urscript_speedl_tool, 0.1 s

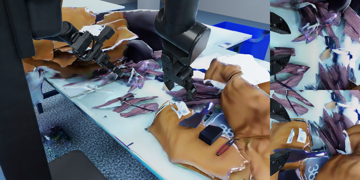R 167 459 758, 20 87 45, 72 18 -67, 72. L -83 512 1040, 54 75 39, 59 0 -81, 51. Camera 657, 0 51 86, 100 0 0

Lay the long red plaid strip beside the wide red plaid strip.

halt
